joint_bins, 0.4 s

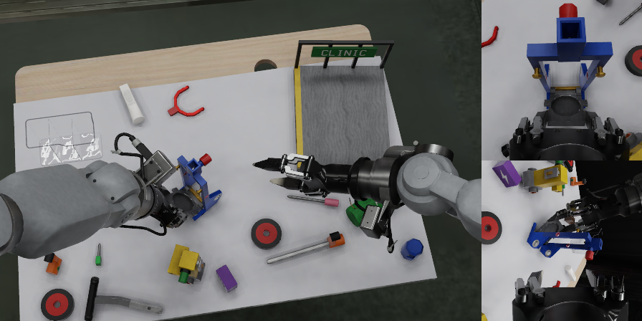R joints 13 25 -74 103 -26 20 -1, 488 -73 155, 36 79 -50, 21 45 87, 67. L joints -53 -71 128 -97 -109 10 6, 485 100 43, 18 -30 -94, -85 -53 1, 53. Camera 107 29 1270, 35 -5 -94, -14 -99 0

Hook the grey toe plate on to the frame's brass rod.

128 128 128 128 128 128 128 192 135 130 120 133 131 134 126 36
